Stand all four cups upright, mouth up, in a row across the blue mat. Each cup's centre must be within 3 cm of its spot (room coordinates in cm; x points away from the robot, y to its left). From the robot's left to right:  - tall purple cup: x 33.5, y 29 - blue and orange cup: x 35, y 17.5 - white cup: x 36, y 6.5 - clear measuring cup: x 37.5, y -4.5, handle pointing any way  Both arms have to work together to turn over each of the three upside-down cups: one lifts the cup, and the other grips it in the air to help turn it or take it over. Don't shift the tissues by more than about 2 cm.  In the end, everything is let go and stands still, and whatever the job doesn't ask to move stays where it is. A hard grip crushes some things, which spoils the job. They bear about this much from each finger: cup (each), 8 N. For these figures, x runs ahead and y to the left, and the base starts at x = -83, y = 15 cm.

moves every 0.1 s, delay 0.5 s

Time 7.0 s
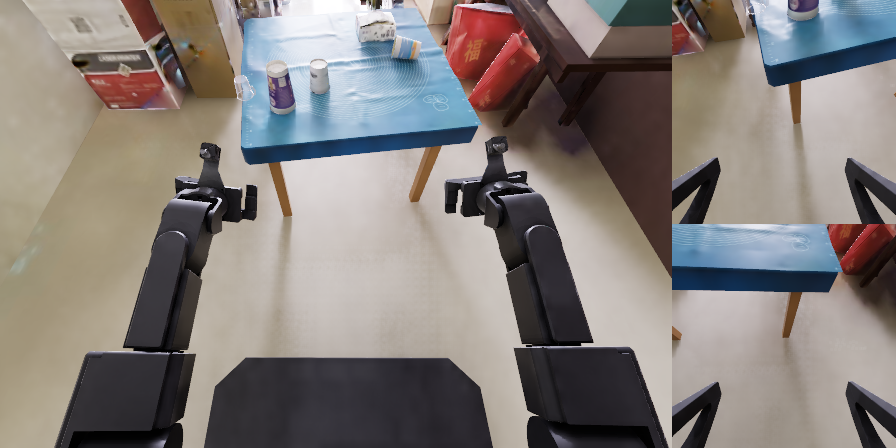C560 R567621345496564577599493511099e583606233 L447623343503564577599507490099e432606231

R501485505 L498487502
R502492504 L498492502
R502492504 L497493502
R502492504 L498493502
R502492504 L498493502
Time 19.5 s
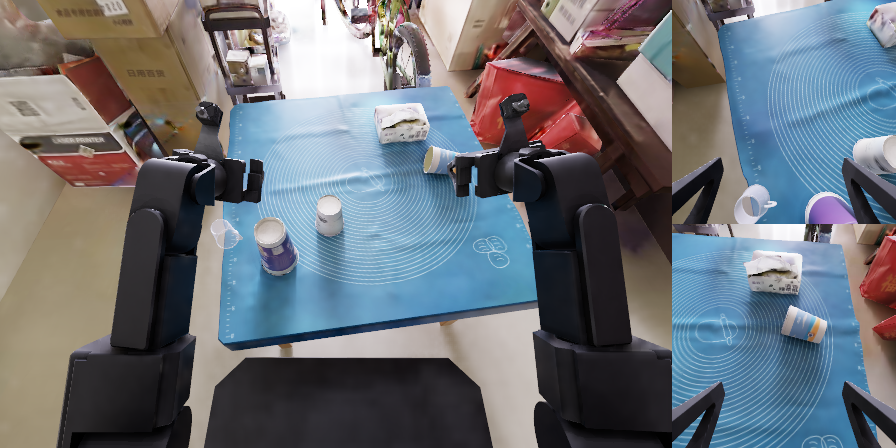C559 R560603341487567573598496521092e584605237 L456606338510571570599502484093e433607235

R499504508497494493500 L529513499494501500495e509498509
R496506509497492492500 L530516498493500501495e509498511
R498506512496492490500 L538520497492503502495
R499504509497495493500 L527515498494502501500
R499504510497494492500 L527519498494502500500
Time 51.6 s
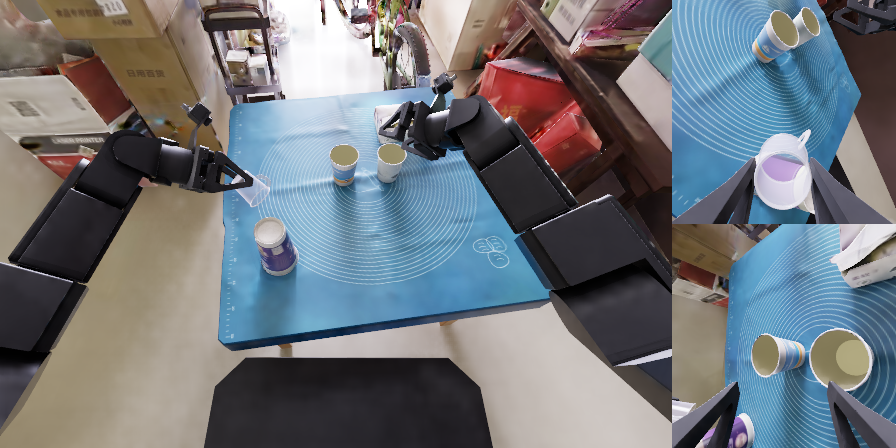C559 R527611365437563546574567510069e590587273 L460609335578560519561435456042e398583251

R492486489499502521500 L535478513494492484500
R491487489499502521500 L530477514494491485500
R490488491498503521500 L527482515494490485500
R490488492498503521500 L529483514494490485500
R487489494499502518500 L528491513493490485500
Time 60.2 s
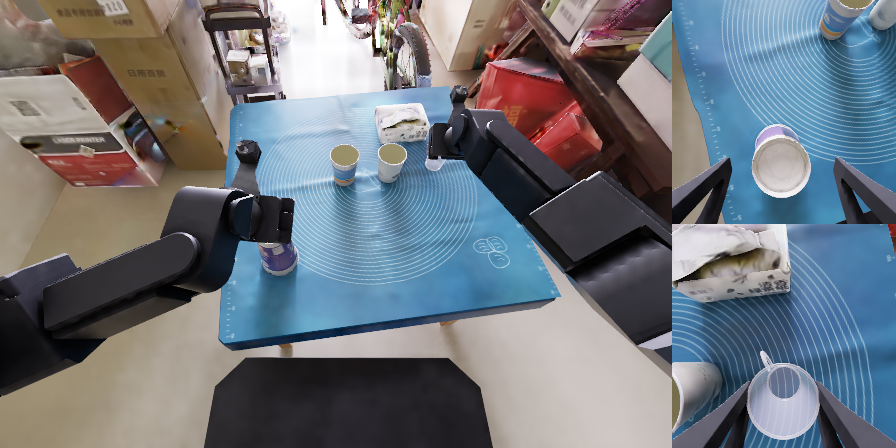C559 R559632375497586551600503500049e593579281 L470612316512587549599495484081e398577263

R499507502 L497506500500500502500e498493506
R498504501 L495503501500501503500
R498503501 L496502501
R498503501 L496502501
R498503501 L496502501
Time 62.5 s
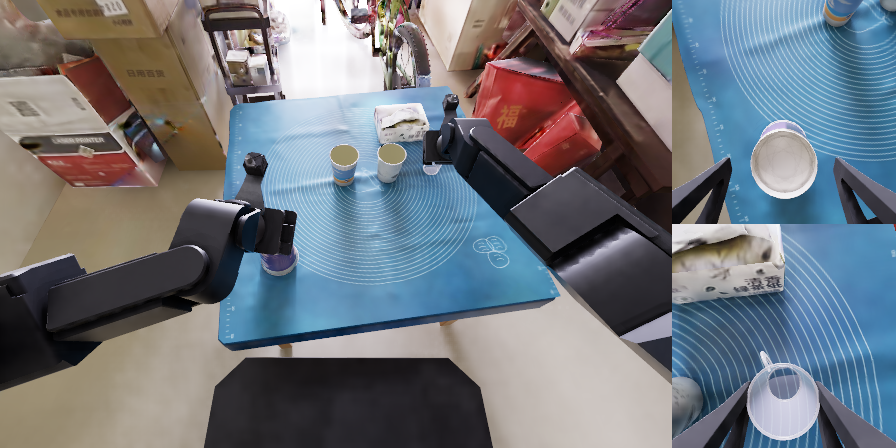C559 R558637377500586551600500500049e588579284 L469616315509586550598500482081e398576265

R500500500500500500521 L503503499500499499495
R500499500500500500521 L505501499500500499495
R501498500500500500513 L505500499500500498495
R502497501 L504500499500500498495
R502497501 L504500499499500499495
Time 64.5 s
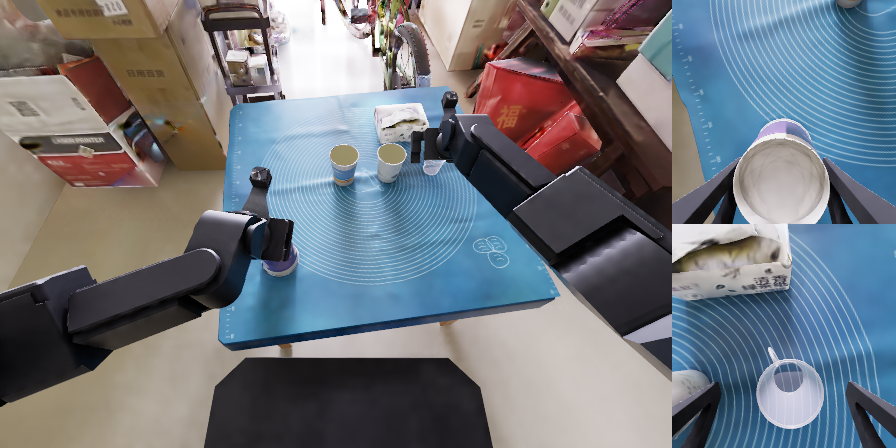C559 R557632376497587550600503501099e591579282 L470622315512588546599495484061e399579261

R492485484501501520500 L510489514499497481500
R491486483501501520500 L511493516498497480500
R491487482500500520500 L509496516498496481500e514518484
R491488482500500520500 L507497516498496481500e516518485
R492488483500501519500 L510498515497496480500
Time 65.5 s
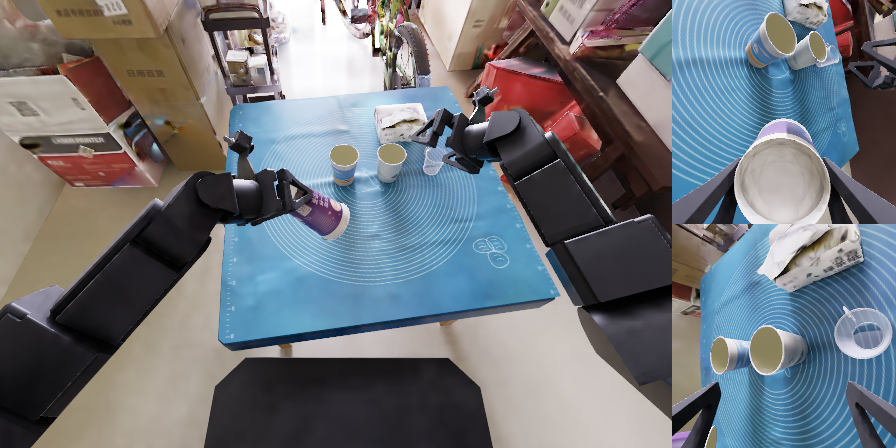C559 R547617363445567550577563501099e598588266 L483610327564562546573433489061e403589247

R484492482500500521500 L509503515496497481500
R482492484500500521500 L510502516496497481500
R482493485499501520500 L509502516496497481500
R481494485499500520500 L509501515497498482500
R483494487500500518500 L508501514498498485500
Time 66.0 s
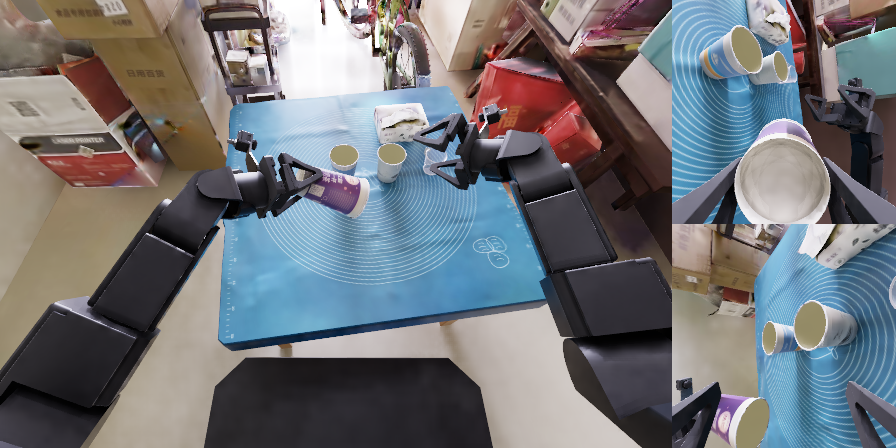C559 R541611355425543550550586501099e593596255 L489607334580537547545411493061e412596245

R488498492499501513500 L505501511498498490500e519506503
R490500495498501509500 L502498509498499494500
R491501496498500507500 L501495507500499495500
R491502496499500506500 L500495506501499497500
R492503496499501505500 L500495506500500497500
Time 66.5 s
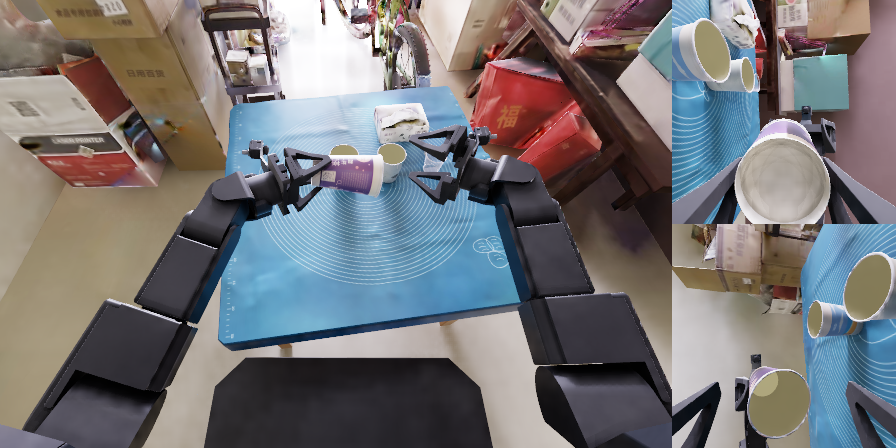C559 R533606348414514550517598502099e585602247 L495607340587510548512401498061e424602245

R493504496498501505500 L501493505
R493503497498500504500 L500494505
R492502498498500503500 L500493504
R493502499 L500494504
R495502498 L500494504
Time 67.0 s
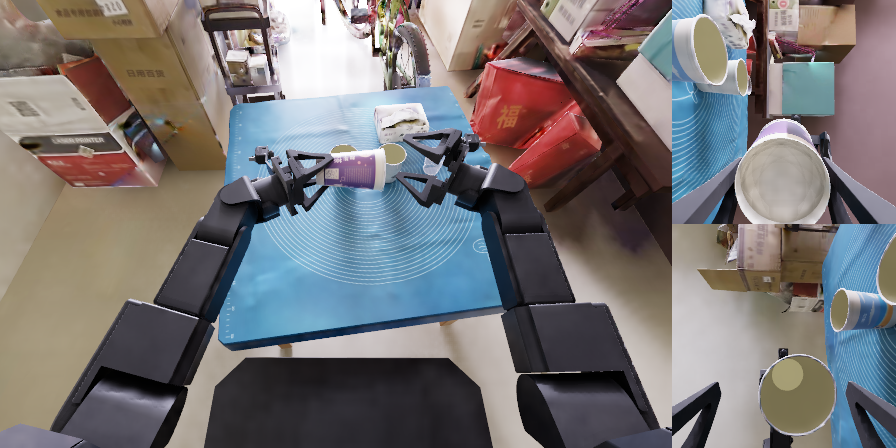C559 R527604346413503550505600502099e580605244 L497608342587503549502400501061e429603245

R497502498 L500495503
R498503498 L500497502
R498502498 L500498501
R498503498
R498502499
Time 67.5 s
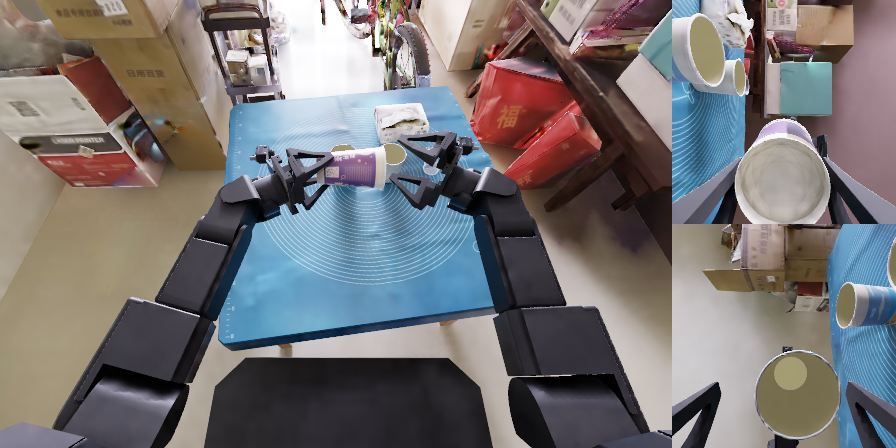C559 R525604345413501550502600502099e578605244 L497607343587502549502400501061e429603246

R498502499
hold
hold
hold
hold
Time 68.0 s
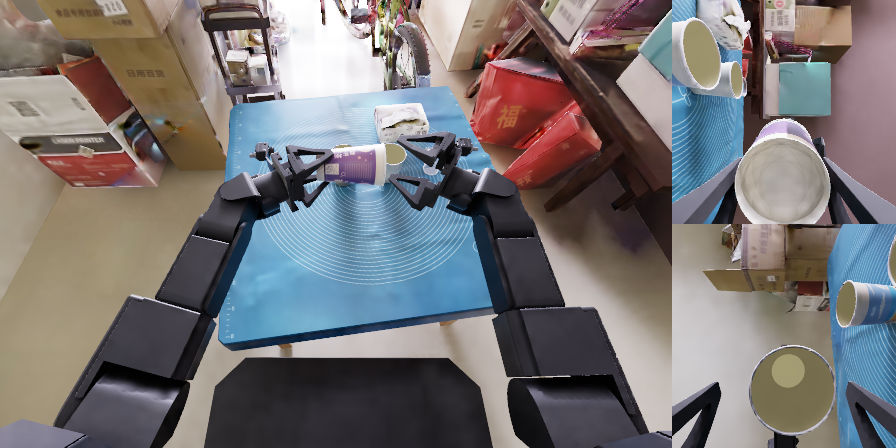C559 R525604345413500550501600501099e577605243 L497607344587502549502400500061e429603246

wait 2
R497501500
R494502500500501501500
R488504500
R482505499
R479503499500499499495
R478502498501499499495
R484501499501499499495
R489502499500499498495
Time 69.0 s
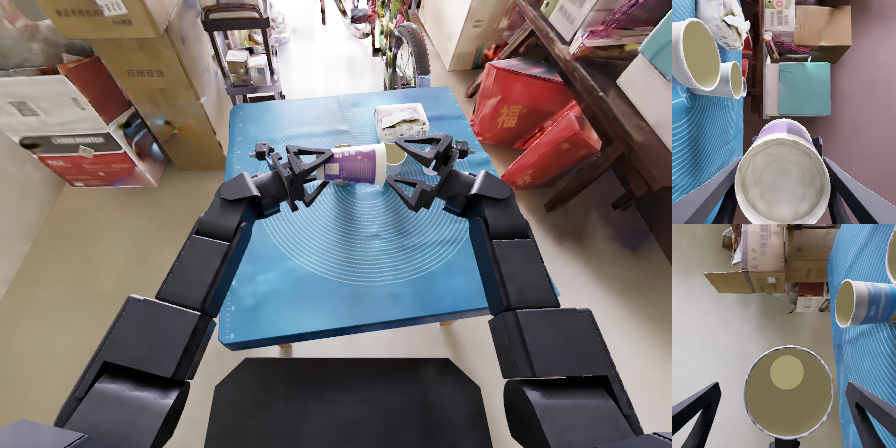C559 R523606345414499551499600500099e575606243 L497606344587501549501400500061e429603246

R495502500500500498495
R498500500500500498495
R498500499500499499495
R498499499501499499495
R498499499501500498495
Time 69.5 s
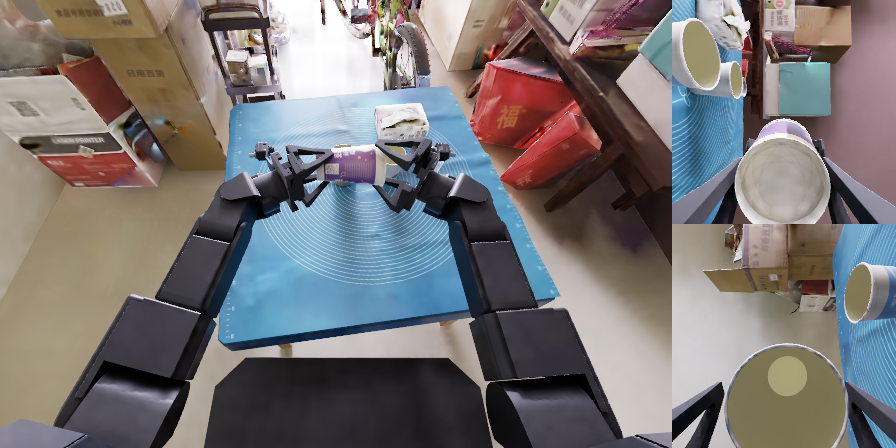C559 R515606345414498551498600501091e571607243 L497606344587501549501400500061e429603246

R499500500500500498495
R498499499501499499495
R499499499501499500495
R499500499500499500495
R499499500500500500495
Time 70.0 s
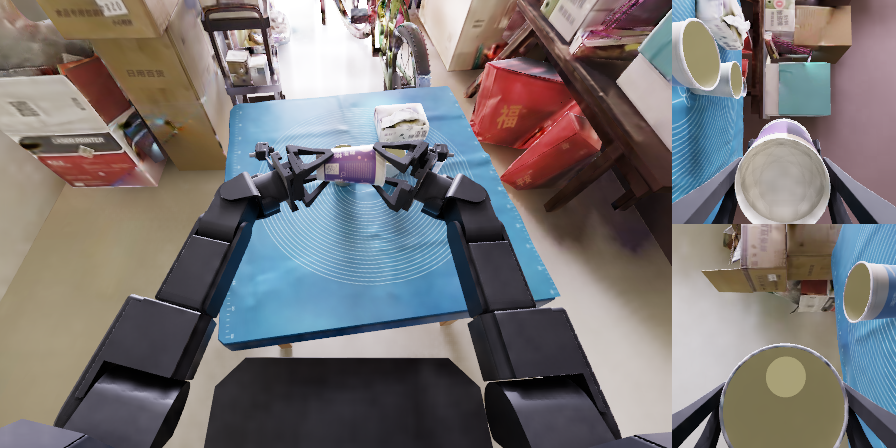C559 R515607345414498551498600500082e571607243 L497606344587501549501400500061e429603246

R499499500500500500509 L500499500500500500521
L501499500500500500521
L500499500500500500513
hold
hold
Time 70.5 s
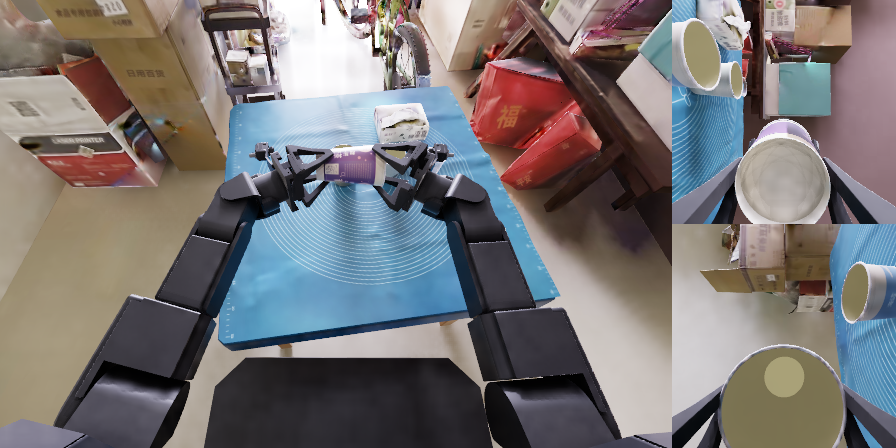C559 R515607345414499551499600500080e571607243 L497607344587502549501400501061e429603246

hold
hold
R503499500 L496499499
R506499500 L492499499
R506497502502498496500 L477498497
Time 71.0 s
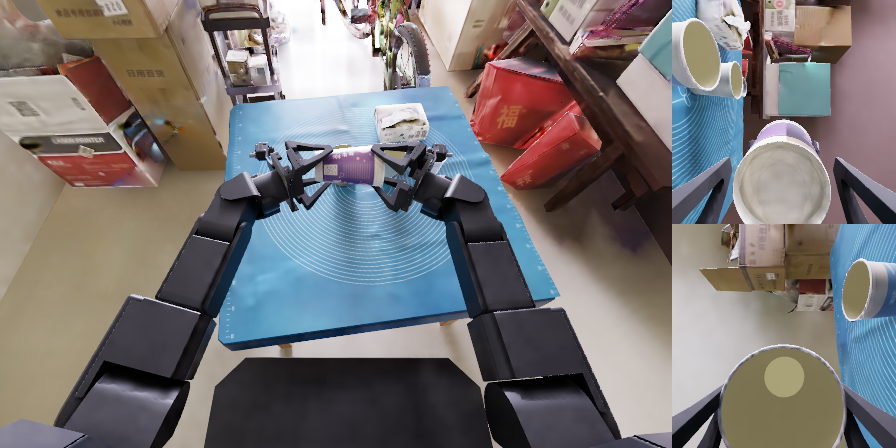C559 R514607345414499551499600500080e571607243 L497606344587501549501400501081e429603246

R508494505503497493500 L464498495
R508493506503498494500 L469501497
R502487509505497492500 L473496489
R494485509507495490500 L475490482
R492482511508494489500 L469488478
R492483512508495488500 L465488477
R490485511508494487500 L471484474
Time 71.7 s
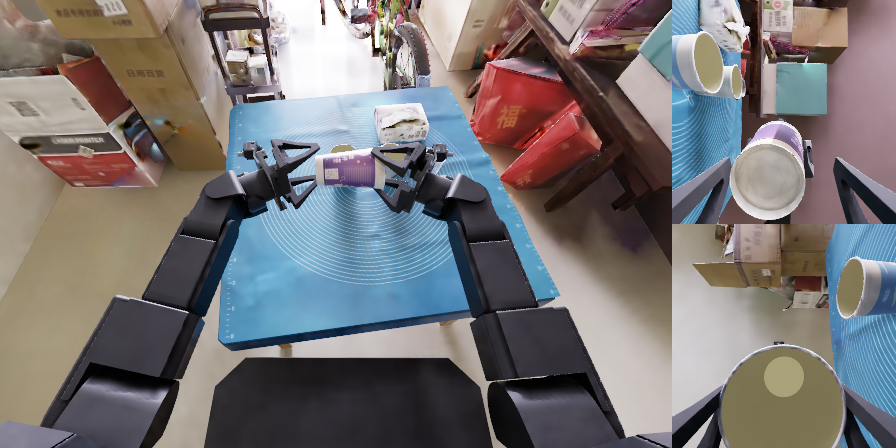C559 R515608344413502549503600501080e572606244 L489606344587501549500400501081e425602245

R489487509507494489500 L479484474e486496472
R487488511508493487500 L484487479e490497478
R485491512508493484500 L487489484
R482491513509492483500 L492494488
R482493513509492483500 L495497493
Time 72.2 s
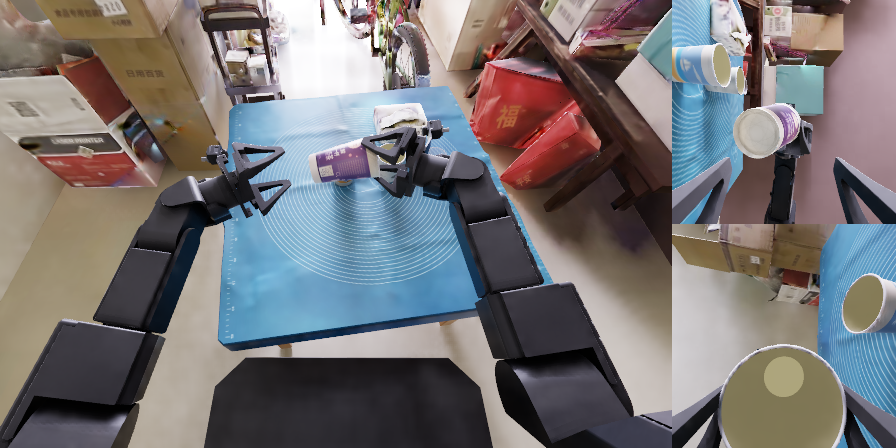C559 R510604348410516542523597512080e575603253 L475600335587501550500400502081e416600236

R482497513508492483500 L499499496
R483499513508492482500 L499499496
R482500513508492482500 L499499496
R481499512508492483500 L499499496
R479501511507491484500 L498500496
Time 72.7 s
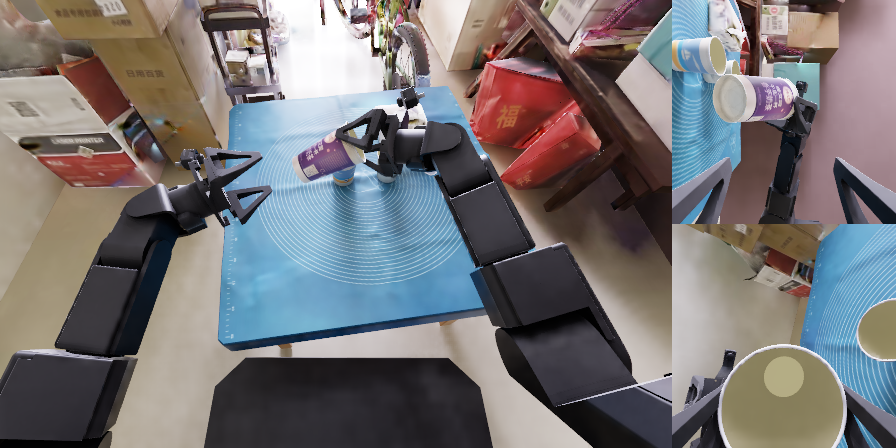C559 R500601352412534534544585529080e575597266 L470597330587501550500400501081e412599229

R476502510507491484500 L498501498
R479504512508492483500
R479504511508492483500
R482508511507492483500
R481508510507492483500
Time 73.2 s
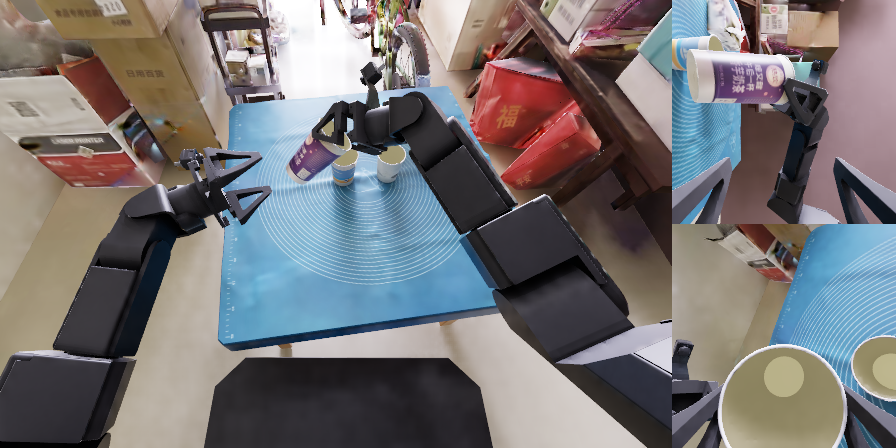C559 R492603356422556528562562547080e573589279 L470596329587501550501400501081e412599229

R484511511507492482500
R484512510508492483500
R487514511508493483500
R489516508507493483500
R495510507504496489500 Le504502498
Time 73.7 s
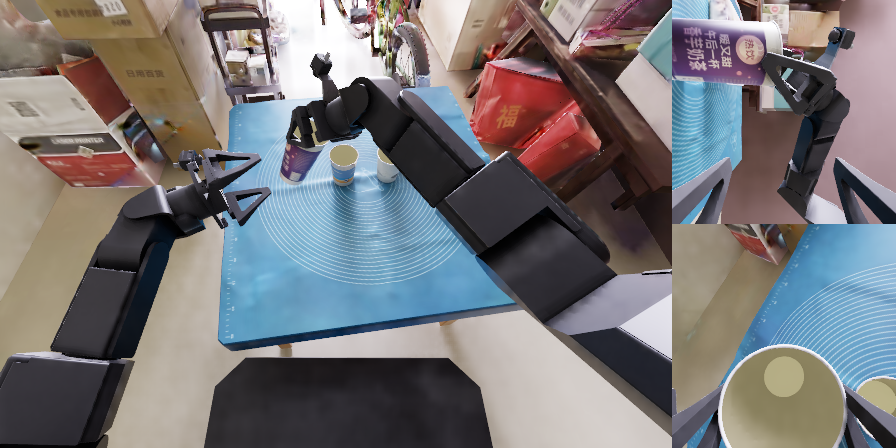C559 R482607360437572528569537562080e566580290 L470597329587501550501400501081e412599229

R497508506502497493500 Le504502498
R500509508503498494500
R500509507503498494500 L504499500
R499506504502499496500 L504499499
R501504505 L503499499
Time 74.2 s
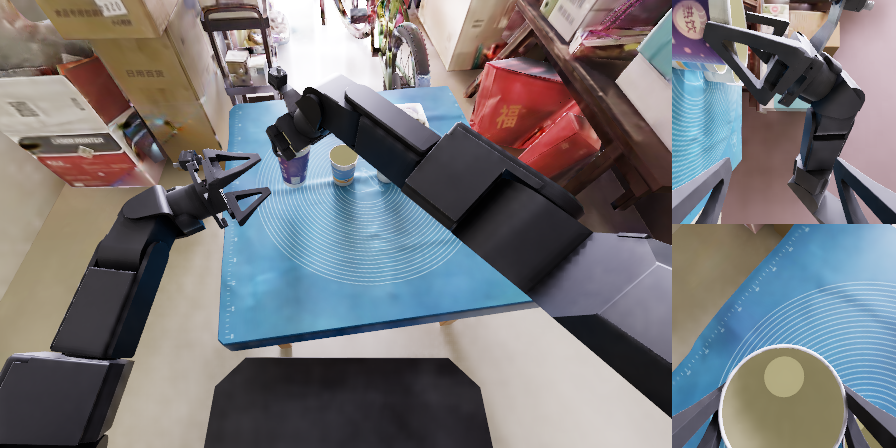C559 R474615363456584531566507575080e556571298 L469596329587501549501400501081e412599229

R503504505
R503504505
R502503504e500492505
R501503503e500492505
R503501504
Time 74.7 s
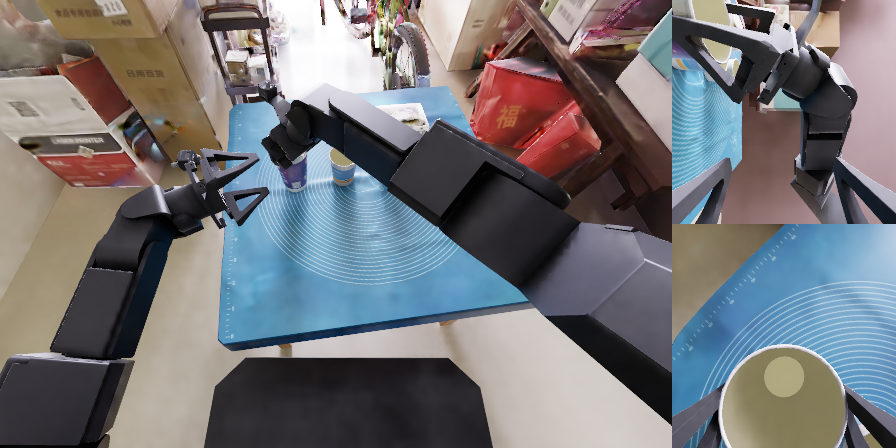C559 R472620364460586532564501577080e552569299 L469596329587501550501400501081e412599228

R505501505
R505500504
R505500504
R504500503
R505500503
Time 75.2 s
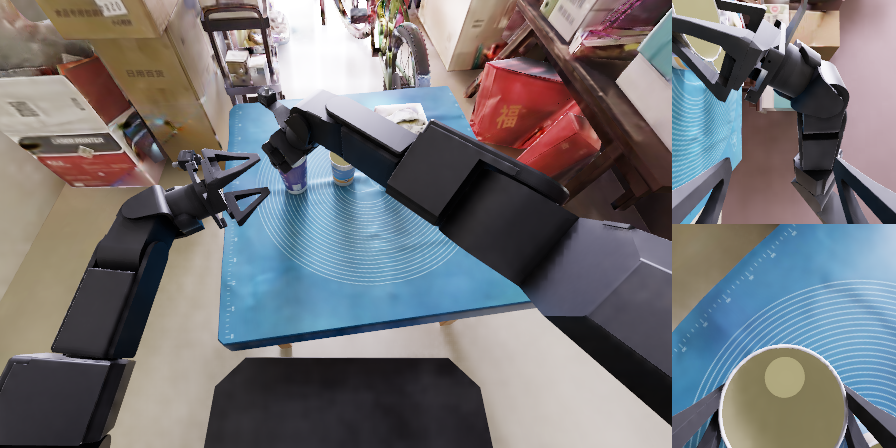C559 R472622364461586533564500577080e551568300 L469596329587501550501400501081e412599228

R504500503
R504500503
R503499502
R502499502
hold
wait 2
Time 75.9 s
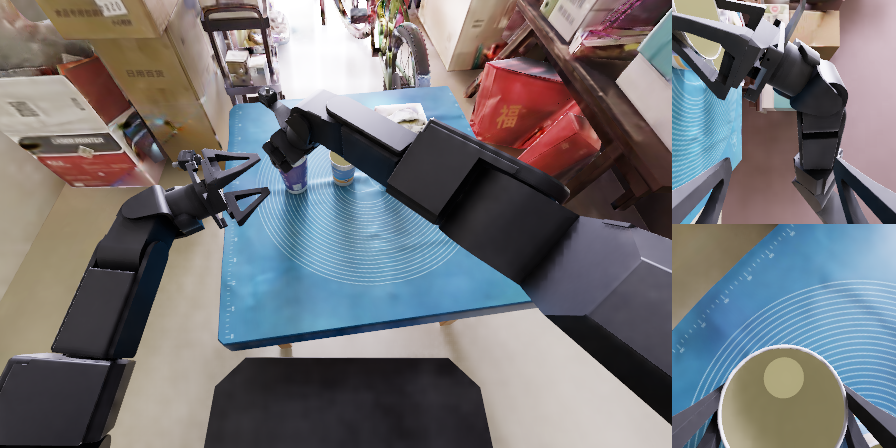C559 R472623365461586533564500577080e551568300 L469596329587501550501400501081e412599228

hold
R500499500500500500520
R500499500500500500520
R500498500500500500513
hold
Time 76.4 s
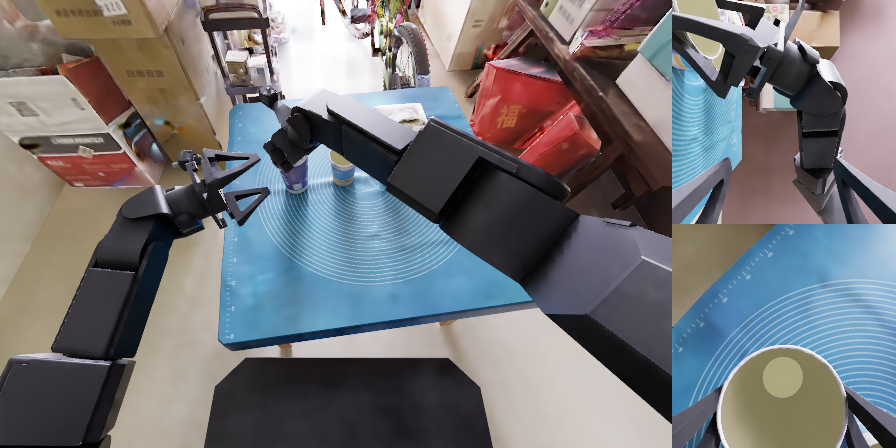C559 R473623365461586533564500577080e551568300 L469596329587501550501400501081e412599228

R499498500
R499498500
R499498500
R499493500
R499489500
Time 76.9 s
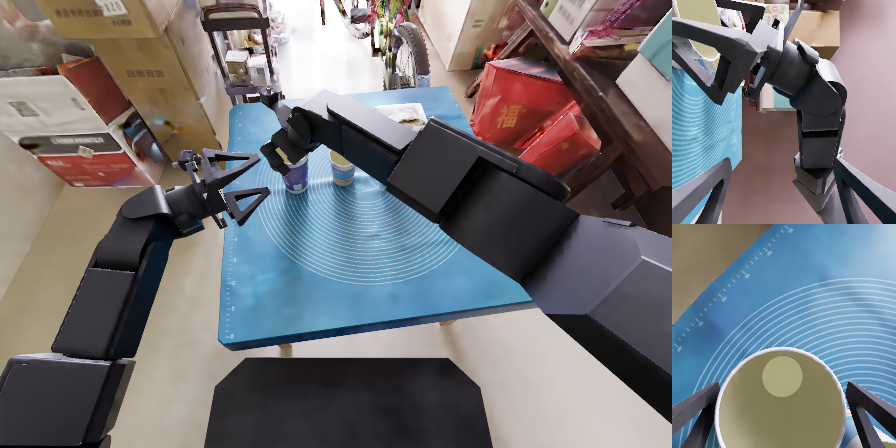C559 R473623365461586532564500577099e551568300 L469596329587501550501400501081e412599228

R499475498
R499465496
R497471498502499503500
R496473497502499503500
R499477494
R499477494
R499480495
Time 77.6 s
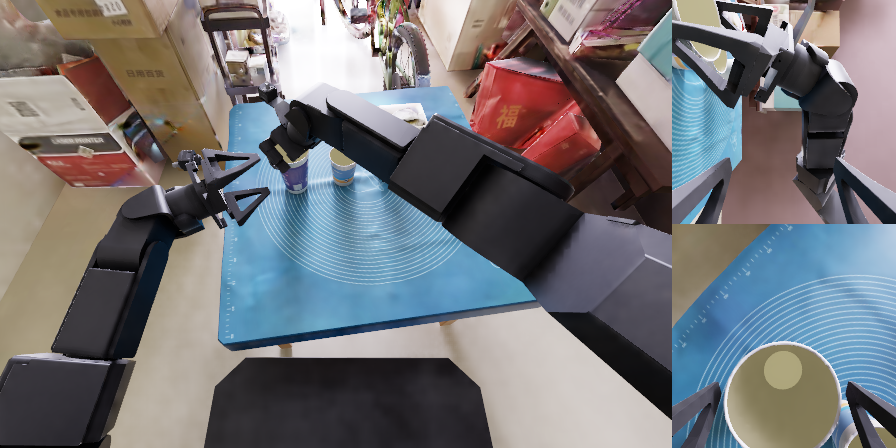C559 R474619364464588531564499577099e552567300 L469596329587501550501400501081e412599228

R499483496
R499486498e505494503
R500488499e505492504
R502488501
R500490498
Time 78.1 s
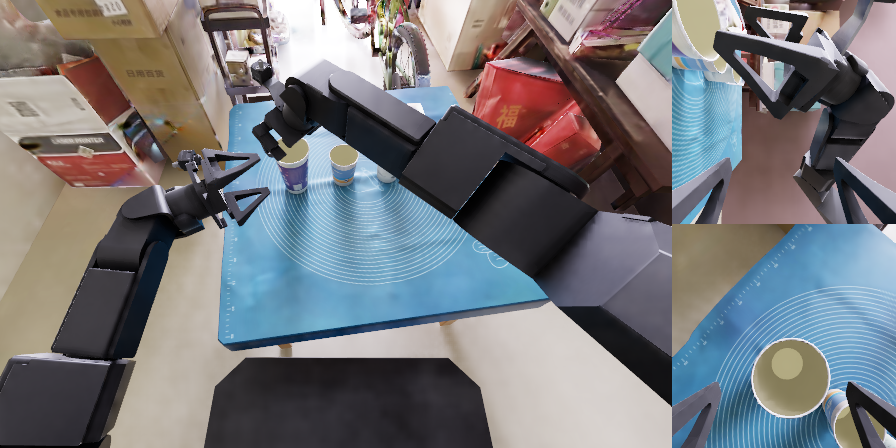C559 R473608361463587532564499577099e556566301 L469596329587501550501400501081e412599228

R499492497
R499491498
R500493499
R501495500
R501498500
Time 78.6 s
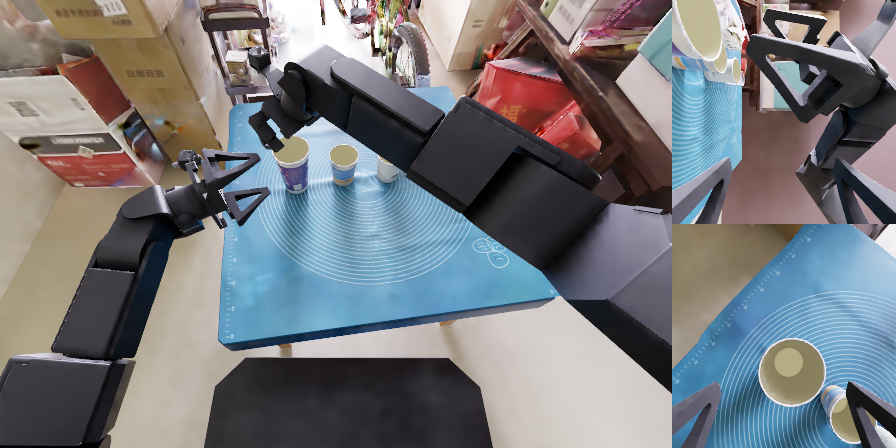C559 R473603361462586533564500577099e558565302 L469596329587501550501400501081e412599228

R501498501
hold
hold
hold
hold
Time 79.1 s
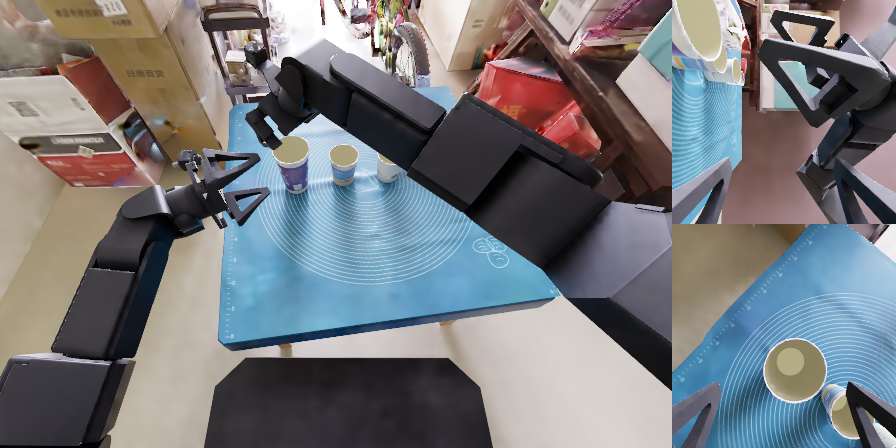C559 R473601360461586533564500577099e558564302 L469596329587501550501400501081e412599228

hold
hold
hold
hold
hold
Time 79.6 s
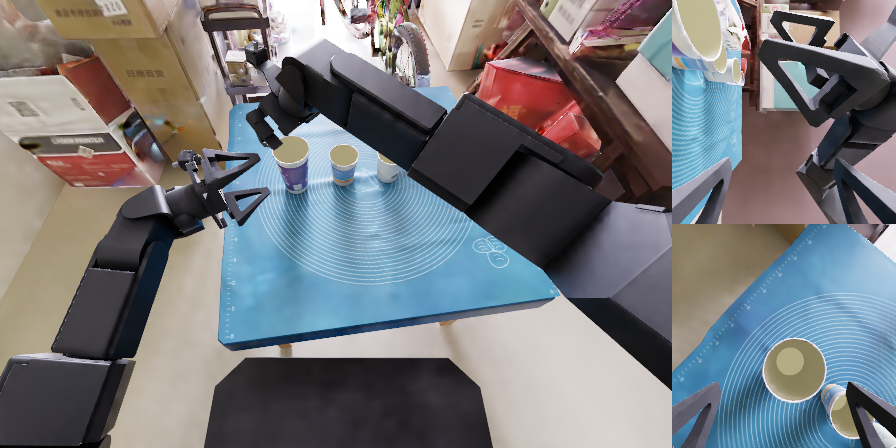C559 R473601360462586533564500577099e558564302 L469596329587501550501400501081e412599228

hold
hold
hold
hold
hold
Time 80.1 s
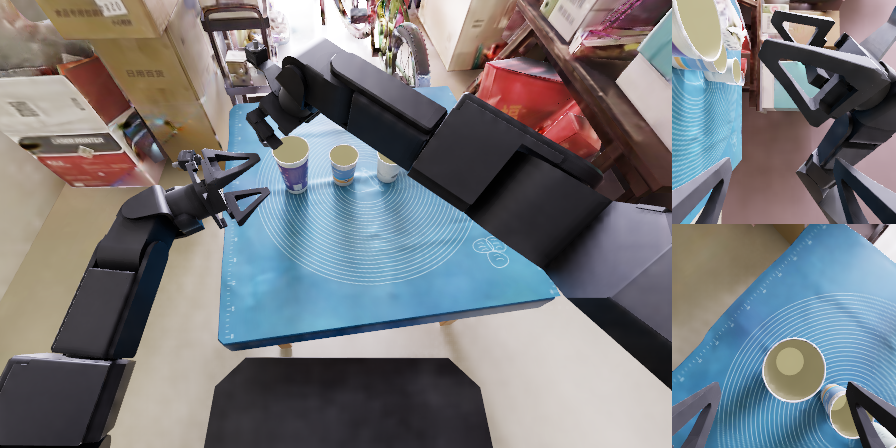C559 R473600360461586533564499577099e558564302 L469596329587501550501400501081e412599228

done
